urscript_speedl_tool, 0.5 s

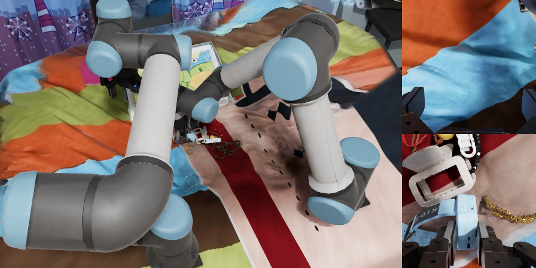R -56 1073 926, 15 97 17, -14 20 -97, 17. L -202 778 803, -2 100 0, 94 2 -33, 85. Camera 1104, 0 76 66, 100 0 0

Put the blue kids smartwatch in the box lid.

speedl(in_tool([-0.021, -0.014, -0.053, 0.00, 0.00, -0.01]), a=5) # right
rq_move(254) # right
speedl(in_tool([0.000, 0.000, 0.000, 0.00, 0.00, 0.00]), a=5) # left
rq_move(0) # left
